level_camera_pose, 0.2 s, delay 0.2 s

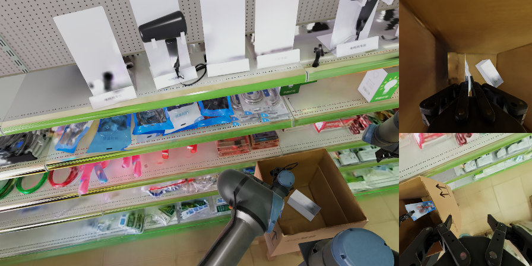R 764 1043 569, 2 100 8, 98 0 -21, 87. L 325 1342 574, 10 97 20, 98 -13 13, 6. Camera 914, -8 79 61, 99 10 0
R691761392502600508598500479087 L581835393510597520598487513006

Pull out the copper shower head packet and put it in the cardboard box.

L581837393510597520598487513000
